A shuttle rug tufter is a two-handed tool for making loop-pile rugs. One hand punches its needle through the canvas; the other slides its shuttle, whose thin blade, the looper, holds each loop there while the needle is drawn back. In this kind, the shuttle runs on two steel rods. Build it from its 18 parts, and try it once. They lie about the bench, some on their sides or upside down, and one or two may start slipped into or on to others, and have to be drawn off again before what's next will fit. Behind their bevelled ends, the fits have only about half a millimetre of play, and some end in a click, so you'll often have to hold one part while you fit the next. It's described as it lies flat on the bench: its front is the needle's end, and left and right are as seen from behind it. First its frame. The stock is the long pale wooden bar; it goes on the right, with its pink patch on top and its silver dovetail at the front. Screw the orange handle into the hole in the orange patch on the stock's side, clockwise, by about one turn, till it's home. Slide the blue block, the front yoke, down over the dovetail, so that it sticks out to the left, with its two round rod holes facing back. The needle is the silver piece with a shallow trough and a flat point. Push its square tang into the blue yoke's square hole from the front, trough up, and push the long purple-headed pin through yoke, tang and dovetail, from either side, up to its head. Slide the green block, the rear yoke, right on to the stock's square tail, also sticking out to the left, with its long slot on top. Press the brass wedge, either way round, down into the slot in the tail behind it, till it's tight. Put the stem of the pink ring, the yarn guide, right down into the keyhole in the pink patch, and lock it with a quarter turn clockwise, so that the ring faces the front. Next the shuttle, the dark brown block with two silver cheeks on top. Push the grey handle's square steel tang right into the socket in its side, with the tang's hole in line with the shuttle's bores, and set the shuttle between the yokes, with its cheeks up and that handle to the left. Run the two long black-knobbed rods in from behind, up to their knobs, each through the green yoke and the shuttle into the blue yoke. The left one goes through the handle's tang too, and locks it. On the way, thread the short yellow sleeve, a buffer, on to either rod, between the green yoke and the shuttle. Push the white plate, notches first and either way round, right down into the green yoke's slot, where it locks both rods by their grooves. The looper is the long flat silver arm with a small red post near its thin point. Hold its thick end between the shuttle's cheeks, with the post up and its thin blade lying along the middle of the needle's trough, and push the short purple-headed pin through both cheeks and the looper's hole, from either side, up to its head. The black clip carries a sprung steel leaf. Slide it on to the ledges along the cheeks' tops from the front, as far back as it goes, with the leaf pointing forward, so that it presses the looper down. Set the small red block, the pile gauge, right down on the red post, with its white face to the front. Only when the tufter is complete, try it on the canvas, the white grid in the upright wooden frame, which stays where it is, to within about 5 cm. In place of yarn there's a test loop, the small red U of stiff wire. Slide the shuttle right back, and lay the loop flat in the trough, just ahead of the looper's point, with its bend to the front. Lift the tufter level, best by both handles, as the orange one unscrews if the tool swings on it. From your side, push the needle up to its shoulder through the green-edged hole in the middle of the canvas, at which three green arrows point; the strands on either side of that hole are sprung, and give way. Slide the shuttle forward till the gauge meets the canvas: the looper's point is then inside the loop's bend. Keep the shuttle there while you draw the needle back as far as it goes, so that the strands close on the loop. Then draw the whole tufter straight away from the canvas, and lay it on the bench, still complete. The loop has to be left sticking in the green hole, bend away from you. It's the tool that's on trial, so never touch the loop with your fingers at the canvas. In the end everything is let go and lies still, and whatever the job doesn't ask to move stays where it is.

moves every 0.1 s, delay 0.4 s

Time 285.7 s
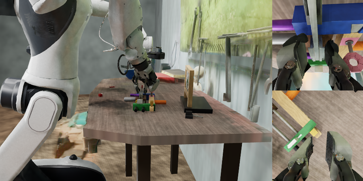C513 R523560490540584537573496431020e487447417 L509577535497596471599500490023e475473610

R527500478475465494505 L505494486498525500490e514488472
R526500483476465495500 L505494486498525500490e514484468
R525502491477464496505 L506493489500526499490
R524504495477464497500e509504534 L506494490500525499490
R522511501478464499500e511512533 L504494488499525499490
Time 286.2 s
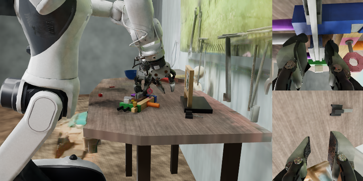C513 R537559474535591522594465495028e487433431 L509577531484595474585500448023e479473601

R521516506480464501500 L504495488498525500490e508480458
R519522509481466502500 L504495488498524500490e506479455
R518525508483469502500 L507494493500524498490
R514526509486474502500 L506495494500519498490
R511525507488478502500 L504496493500515499490
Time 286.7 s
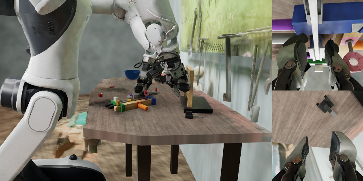C513 R549561472530595507570473566033e491434449 L508576527473595484552500415023e485469586

R508520506490483503500 L503498493499510500490
R506516504492487502500 L503500494499506500490
R504509502496493501500 L502502496499503500490
R500504500e502505497 L502503497
Re501501495 L501501497
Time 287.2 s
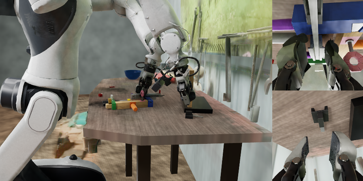C513 R557572477526596496530496595033e495446464 L509576524469595494520501402023e486464571

L501501497
L501501497
L501501497
L501501497
L501501497
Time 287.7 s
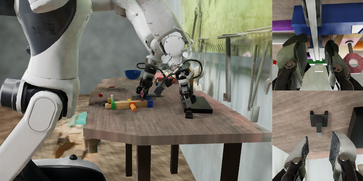C513 R558575477525597493521501598033e496450466 L509577524468595495516501401023e486465568

L501501497
L501501497
L501501497
L501501497
L501501497
L501501497
L501501497
L501500498500500500514
L500500500500500500512
L500500499500500500510
L500498498
L501477497
L501457497
L505463497490506497500
L505480499482512494500
